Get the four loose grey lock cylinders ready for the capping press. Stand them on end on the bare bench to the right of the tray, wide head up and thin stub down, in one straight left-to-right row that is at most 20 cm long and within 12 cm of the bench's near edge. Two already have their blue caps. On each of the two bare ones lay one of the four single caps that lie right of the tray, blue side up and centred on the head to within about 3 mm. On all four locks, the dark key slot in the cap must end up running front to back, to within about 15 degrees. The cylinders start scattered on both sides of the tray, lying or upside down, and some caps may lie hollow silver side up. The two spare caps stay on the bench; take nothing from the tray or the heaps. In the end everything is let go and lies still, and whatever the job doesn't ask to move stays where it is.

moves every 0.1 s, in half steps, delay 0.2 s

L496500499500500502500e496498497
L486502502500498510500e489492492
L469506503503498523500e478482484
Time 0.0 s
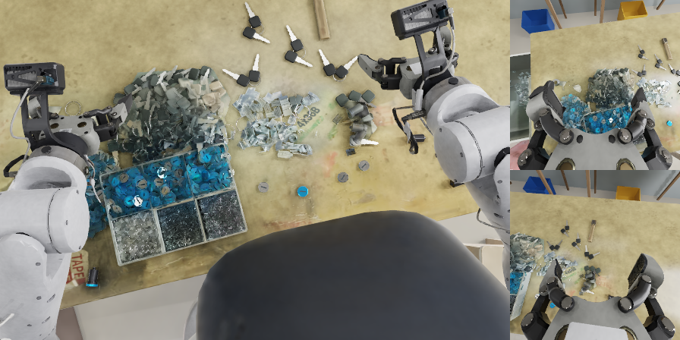C580 R557672333477555580595496530122e618685240 L435671310497558581600495507121e411682202

L459508502503498533500e467474477
L449510500504498543500e458464471
L445506500504502553500e451452466
L446506498503508561500e447440464
L450504496504512569500e445428461
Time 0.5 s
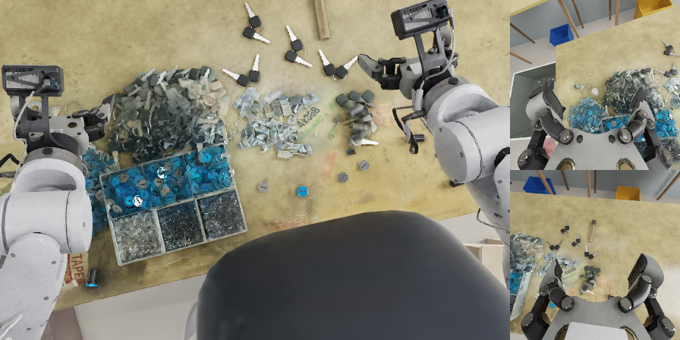C580 R557672333477555580595496530122e618685240 L425672311480551583597522510121e405676197

L460504494501516573500e445416463
L475510490496524576500e449404466
L488514488494532580500e454394469
L501528480488540581500e462384474
L512544472481546582500e469376481
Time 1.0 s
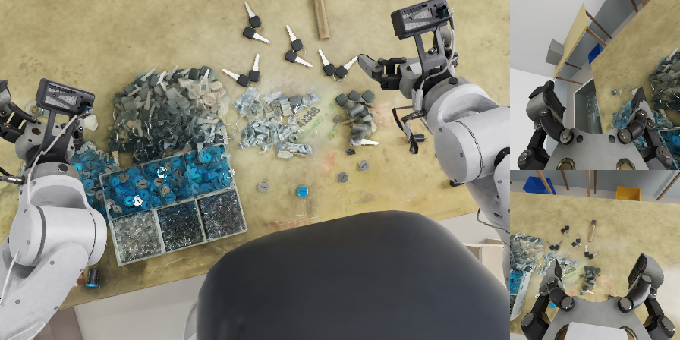C580 R557672333477555580595496530122e618685240 L414670311467529590564576499121e392655189

L521564459476550579500e479372491
L523584443468554576500e490370500
L517598426462556573500e501370508
L504602410459556571500e511372518
L494610392452556565500e522378528
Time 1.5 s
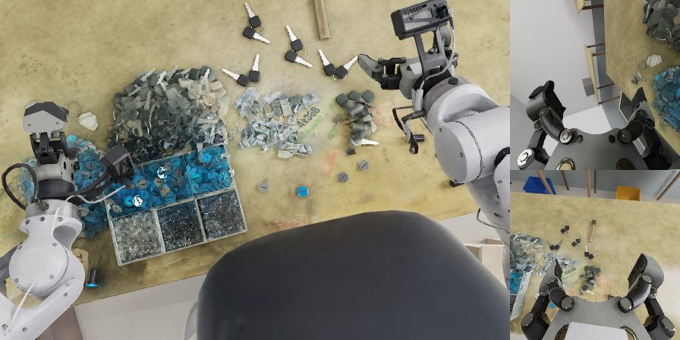C580 R557672333477555580595496530122e618685240 L420685300493532594483593467121e387621187

L477608373446552561500e532386531
L459596360445548556500e539394536
L445578356446544550500e545404539
L433562356446538546500e546418541
L428542363451534541500e547430540
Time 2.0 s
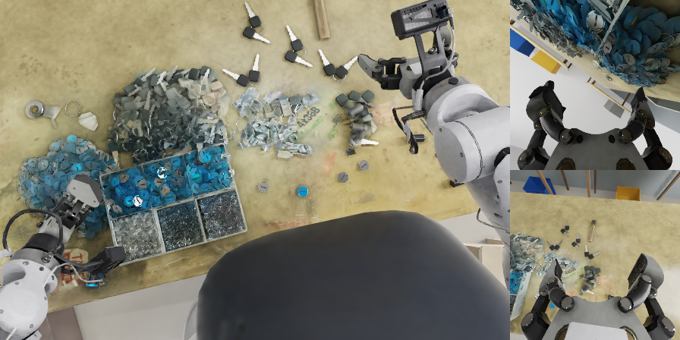C580 R557672333477555580595496530122e618685240 L415710269507572569424549457121e394594194

L430524376456528536500e545442537
L432512392461522532500e542452533
L445502413468518525500e534464528
L457496437477512517500e527474520
L474496462486506510500e516486513
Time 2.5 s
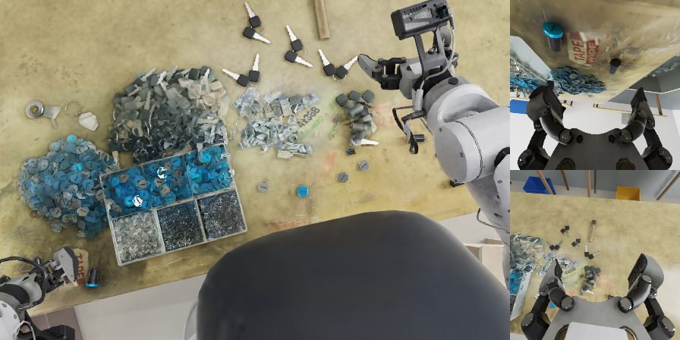C580 R557672333477555580595496530122e618685240 L400716241496592540406510467121e403580201

L488498484493502505500e507494505
L495500495
hold
hold
hold
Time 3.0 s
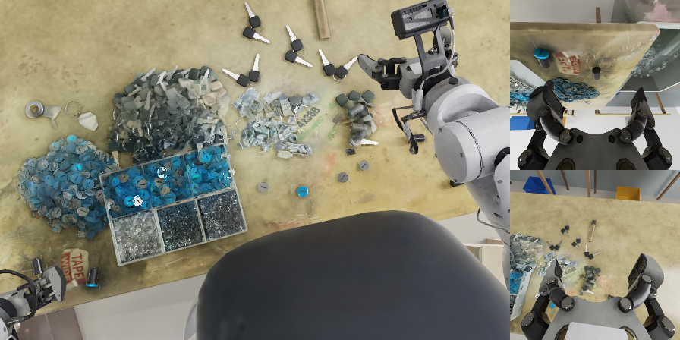C580 R557672333477555580595496530122e619684240 L395716235492594532404502471121e406577204

R506506499498500498500e505498497
R523522497495500493500e516492490
R545542495490502484500e532482479
R572562493485502478500e545472470
R591574486480500471500e558458462
R611580479475500464500e567442460
R622578472472498459500e571426462
R629572465470496457500e568410466
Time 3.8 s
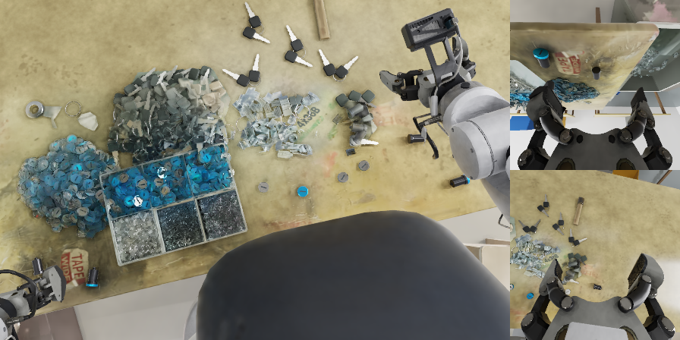C580 R572685330487567573593483532122e628677234 L395716235492594532404501471121e406577204

R629560461469492453500e565396474
R623544460467486452500e556382488
R609528464467480452500e544374505
R587516471467476452500e529370525
R560508477466472456500e511372546
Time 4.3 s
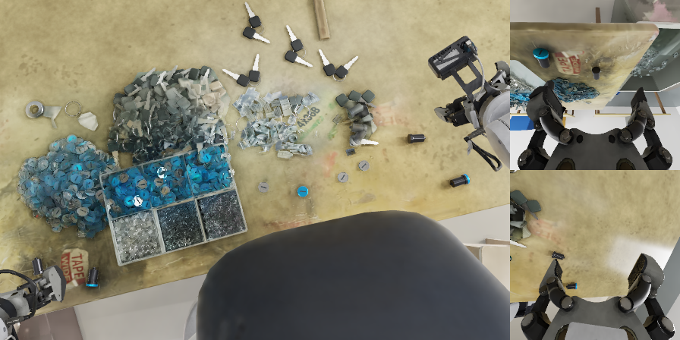C580 R602700321511585551579461548122e643654228 L395716235492594532404501471121e406577204

R534502487466466460500e492378564
R501506492463462464500e475390581
R476508496464460468500e460408591
R448518496465456474500e447430597
R429528491465456480500e436448597
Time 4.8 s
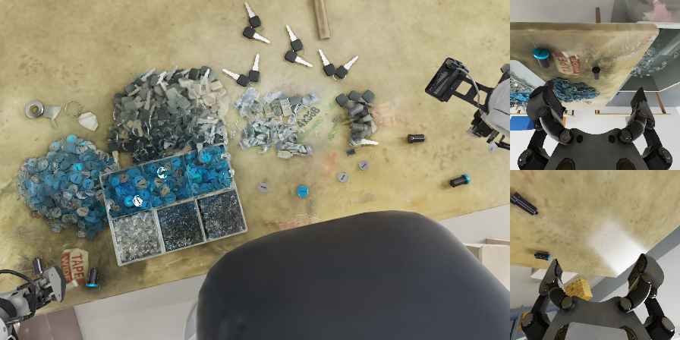C580 R611702316529591530546459579122e643625241 L395716235492594532404501471121e406577204

R415534485466458485500e431468595
R408540480467460489500e428484588
R409542472469464493500e430496576
R416540469472468496500e438504563
R428534471478474499500e448510549
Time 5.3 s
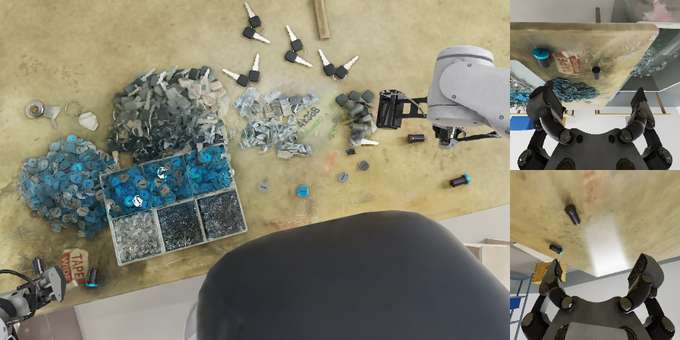C580 R592709312534593513509483598122e628615263 L395716235492594532404501471121e406577204

R443526475484482500500e460510534
R466516485490488500500e475506520
R485506494496494499500e491502509
R496502499
hold
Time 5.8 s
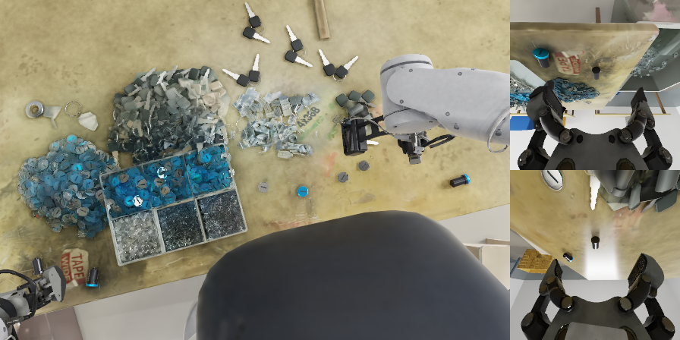C580 R579715306533594505491498600122e617617273 L395716235492594532404501471121e406577204

hold
hold
hold
R504514499500502500460 L499514504500498500460
R510530498500502500460 L499530508500496500460
R515540496500500500460 L502538510500498498460
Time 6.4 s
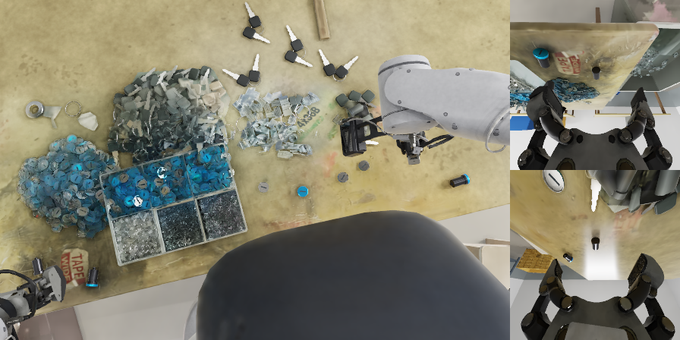C580 R578716306533594505491498600116e617617273 L395716235491594532404501471115e405578204

R515538496500500500460e487492506 L502536510500498498460
R513532496498502500463e485486508 L500530510500498498464
R512520502500500498478 L501524508500498498478
R508516501500500500493 L501518506500500498492
R507516497 L503516505
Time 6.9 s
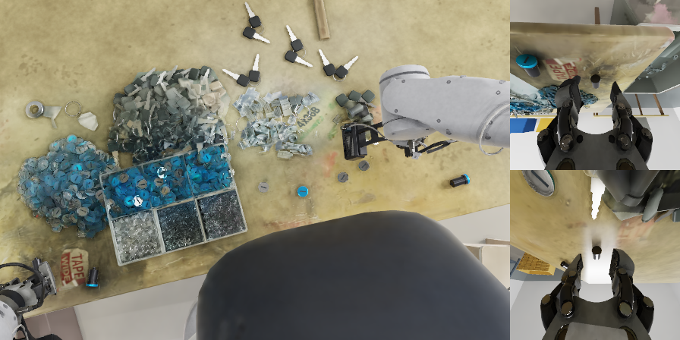C580 R581724306533594505492498600046e615618275 L394724237490594531405501469046e399585204

R506514499 L501514504
R506514499e491494505 L502514502
R508514499e489492504 L501514504
R508510501 L501512504
R504506501500500500460 L502506502500498500460
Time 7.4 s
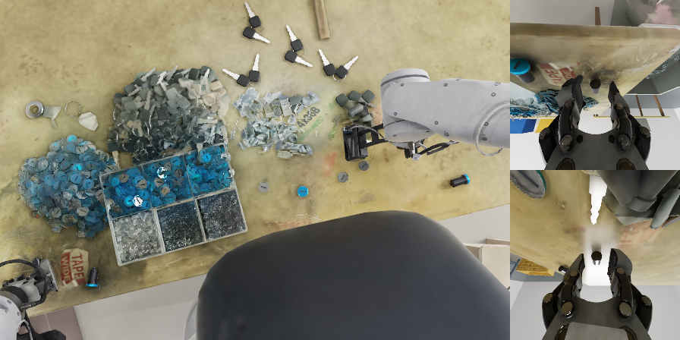C580 R582728306533594505492498600043e614618275 L394728238491595531405501469042e397589204

R502504500500500500460 L502504500500498500460
R502504498500500500471 L506502499500500498472
R502502498500500500482 L506502499500500498483
R500502498500500500482 L506502499500500498483
R500502498500500500482 L504502499500500498483
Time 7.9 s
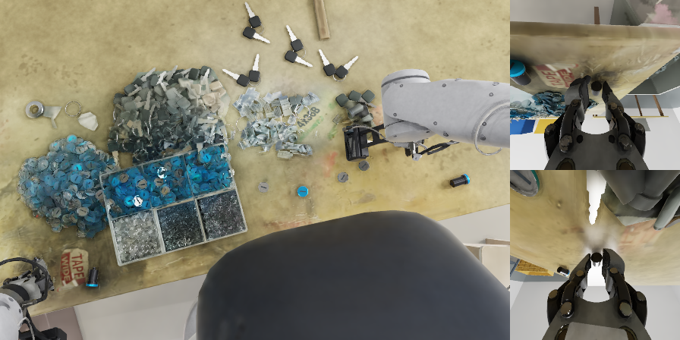C580 R583729306533594505492498600019e614618275 L393728239490594531405501468019e396590204

L504502499
L504502499
L504502499
L504502499
L504502499
L504502499
L502502498
L502502498
L504502499
R500490498500500502490 L506486499498498500490
R499476496499500506490 L510472498494496497490
R493470495498502514490 L529462507486490496490
R487470494499502518490 L547460513481484495490
R489476494502502516490 L551464522487488494490
R487480494501500518490 L553470522489490494490
